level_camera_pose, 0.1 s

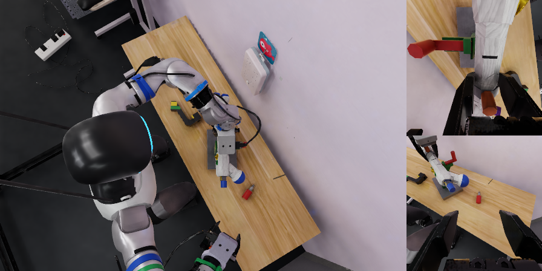R 69 856 -33, 44 56 70, 85 0 -53, 60. L 63 925 267, -2 100 -1, -100 -2 -4, 32. Camera 1067, 0 96 27, 100 0 0
R517714242544556570585500447060 L516731317498600499400498496032

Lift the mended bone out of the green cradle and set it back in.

L516732317498600499400498496000
